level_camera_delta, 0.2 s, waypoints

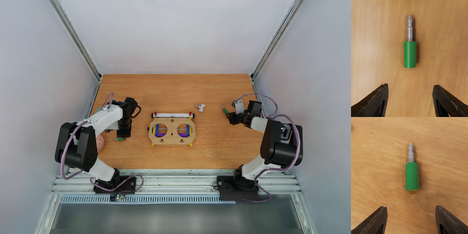R 339 809 491, -22 73 64, 95 1 32, 49. L -281 784 355, -26 97 -3, -12 0 99, 47. Camera 858, 0 86 51, 100 0 0

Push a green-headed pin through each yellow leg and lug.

R500493511504497501499 L500500500500500500501
